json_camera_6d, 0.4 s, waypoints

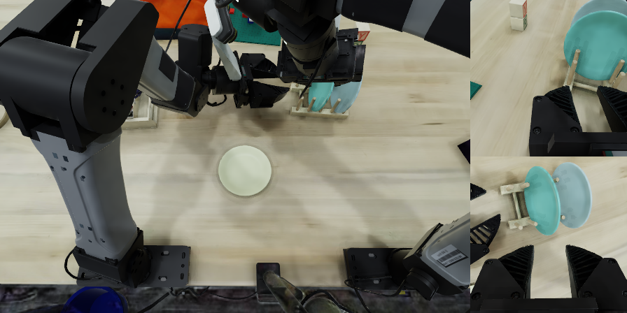R 158 -141 453, 41 1 91, 91 10 -41, 40. L 102 -170 563, 96 -9 28, 21 89 -41, 37. Camera 530, -1 -36 -93
{"right": {"position": [0.158, -0.141, 0.453], "rotation": [0.094, -0.995, -0.035, 0.908, 0.100, -0.406], "gripper": 0.040}, "left": {"position": [0.102, -0.170, 0.563], "rotation": [0.210, -0.445, -0.871, 0.207, 0.891, -0.405], "gripper": 0.037}}

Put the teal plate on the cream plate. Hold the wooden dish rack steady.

{"right": {"position": [0.158, -0.141, 0.453], "rotation": [0.093, -0.995, -0.036, 0.908, 0.100, -0.407], "gripper": 0.038}, "left": {"position": [0.107, -0.174, 0.558], "rotation": [0.199, -0.408, -0.891, 0.179, 0.909, -0.377], "gripper": 0.035}}
